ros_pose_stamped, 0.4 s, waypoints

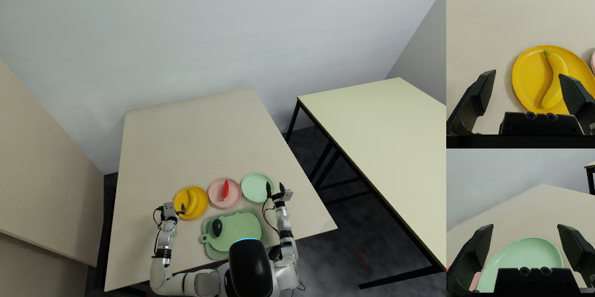R 440 -231 134, 99 3 14, 9 -90 -42, 82. L 367 308 125, 90 6 -43, 7 -100 0, 81. Camera -94 65 1091, 65 -3 -76, -8 -100 -3
right_pose: {position: {x: 0.4398, y: -0.2315, z: 0.1338}, orientation: {x: -0.644, y: 0.133, z: -0.733, w: 0.177}}
right_gripper: {position: 0.0818}
left_pose: {position: {x: 0.3671, y: 0.3078, z: 0.1248}, orientation: {x: -0.846, y: -0.031, z: -0.532, w: 0.018}}
left_gripper: {position: 0.0807}

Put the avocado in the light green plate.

right_pose: {position: {x: 0.4386, y: -0.0582, z: 0.1429}, orientation: {x: -0.737, y: 0.127, z: -0.611, w: 0.261}}
left_pose: {position: {x: 0.3671, y: 0.3077, z: 0.1248}, orientation: {x: -0.846, y: -0.031, z: -0.532, w: 0.018}}
left_gripper: {position: 0.0816}
